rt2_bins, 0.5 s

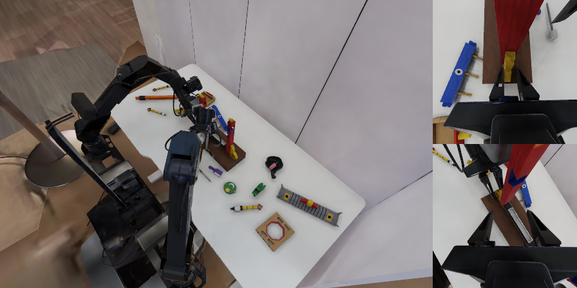R 399 35 129, 50 57 -65, 83 -52 19, 69. L 421 114 60, 1 -72 -69, -100 -2 1, 26. Camera 30 -471 900, 37 43 -82, 76 -65 0

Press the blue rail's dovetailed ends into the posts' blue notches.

0 128 128 128 128 128 128 72 127 145 140 129 129 128 182
